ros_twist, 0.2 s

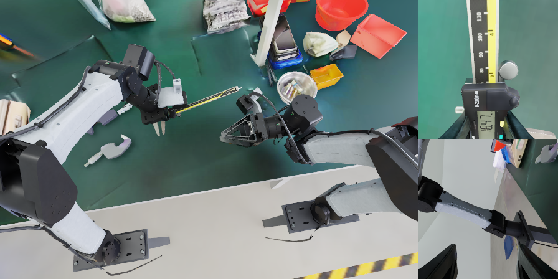R 215 -59 184, -3 100 2, 21 2 -98, 49. L 355 101 104, 12 -29 -95, -99 -7 -10, 26. Camera -4 5 700, 39 -4 -92, -16 -99 -3

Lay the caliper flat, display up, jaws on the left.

right_twist: {linear: {x: -0.028, y: -0.018, z: -0.024}, angular: {x: 0.04, y: -0.28, z: 0.00}}
right_gripper: {position: 0.050}
left_twist: {linear: {x: 0.038, y: -0.017, z: -0.111}, angular: {x: 0.80, y: 0.45, z: 0.00}}
left_gripper: {position: 0.000}
